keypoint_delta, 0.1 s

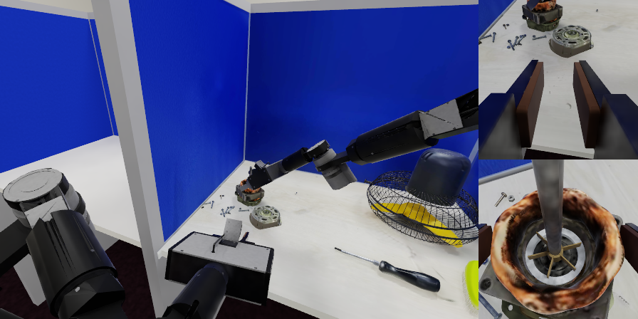R 52 404 681, -51 68 53, 72 0 69, 74. L 10 333 354, 22 41 89, 97 1 -24, 17. Base. Camera 472, 1 42 91, 100 -3 0

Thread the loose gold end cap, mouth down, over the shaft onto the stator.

R502497497 L500500500495500501504500499 B500500500
